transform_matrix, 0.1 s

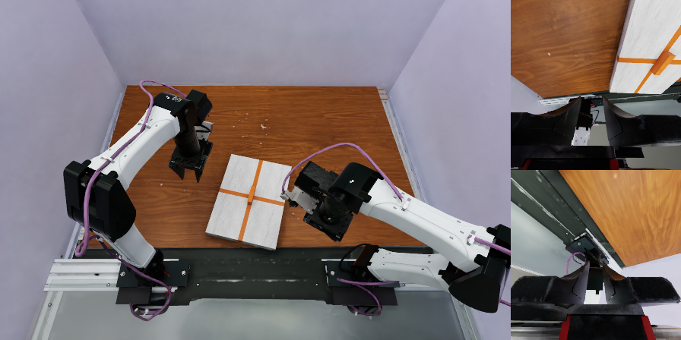R 85 -199 152, -1 -1 -100, 85 -53 0, 26. L 251 197 158, 2 1 -100, -22 -97 -2, 44. Camera -118 20 844, 49 -1 -87, 0 -100 2
right matrix: 0.534 0.846 -0.006 0.085 0.846 -0.534 -0.007 -0.199 -0.009 -0.001 -1.000 0.152; gripper: 0.026
left matrix: 0.975 -0.223 0.021 0.251 -0.223 -0.975 0.014 0.197 0.017 -0.018 -1.000 0.158; gripper: 0.044

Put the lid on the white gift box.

right matrix: 0.533 0.846 -0.007 0.085 0.846 -0.534 -0.008 -0.199 -0.010 -0.001 -1.000 0.152
left matrix: 0.973 -0.230 -0.009 0.243 -0.230 -0.973 0.010 0.196 -0.011 -0.008 -1.000 0.156
